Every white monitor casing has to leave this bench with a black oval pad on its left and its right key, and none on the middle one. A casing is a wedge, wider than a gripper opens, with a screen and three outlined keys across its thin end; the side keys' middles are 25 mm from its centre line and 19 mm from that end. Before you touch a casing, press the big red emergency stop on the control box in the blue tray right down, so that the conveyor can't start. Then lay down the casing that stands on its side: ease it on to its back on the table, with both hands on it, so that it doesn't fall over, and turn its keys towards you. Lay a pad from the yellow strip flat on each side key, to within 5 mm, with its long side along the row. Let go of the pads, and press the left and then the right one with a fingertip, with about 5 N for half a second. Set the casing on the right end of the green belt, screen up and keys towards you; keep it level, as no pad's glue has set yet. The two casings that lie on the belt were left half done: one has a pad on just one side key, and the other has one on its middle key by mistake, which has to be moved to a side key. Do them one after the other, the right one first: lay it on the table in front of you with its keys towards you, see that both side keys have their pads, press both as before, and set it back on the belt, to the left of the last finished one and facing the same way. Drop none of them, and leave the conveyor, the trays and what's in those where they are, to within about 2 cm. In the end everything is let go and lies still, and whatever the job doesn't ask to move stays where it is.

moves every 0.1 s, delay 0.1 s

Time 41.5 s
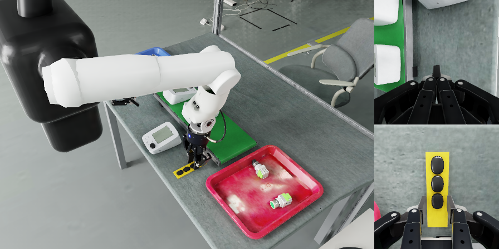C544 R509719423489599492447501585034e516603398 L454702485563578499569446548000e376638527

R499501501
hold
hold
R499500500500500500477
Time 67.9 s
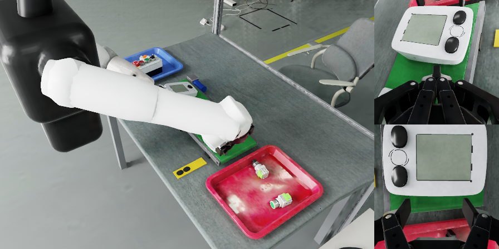C544 R546708432505593536583475551072e518613368 L520705454576560475557457570005e425653495

R496479498498502502460 L482473512503502507540
R491480507498502502460 L489468513503502508532
R488482510498501502466 L495467510503502507519
R488488514498501502483 L497469515503502507508
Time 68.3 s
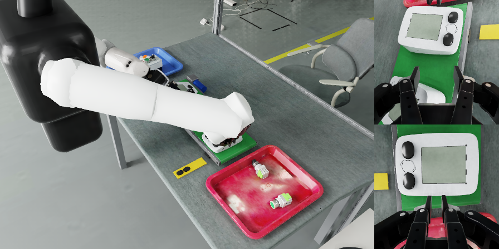C544 R543701432503594533585480549009e519608367 L513695457567570475564462567057e422650504

R485493520498501502500 L499469519503503507500
R483496523498500502500e502496519 L501471521504502507500
R483496523499500502500e501496520 L499481526504502507500
R483496523498500502500 L497489532503502507500
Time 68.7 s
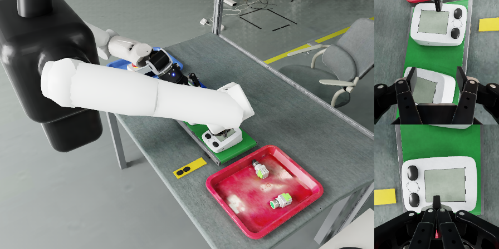C544 R537699439501596530587484547000e519607372 L511684464556579476571468562061e425643510

R483497522 L497493536504501507500
R484496523499500502500 L497497536504502507500
R483496523498500503500 L497501537504502507500
R484497523498500502500 L497501537503501507500
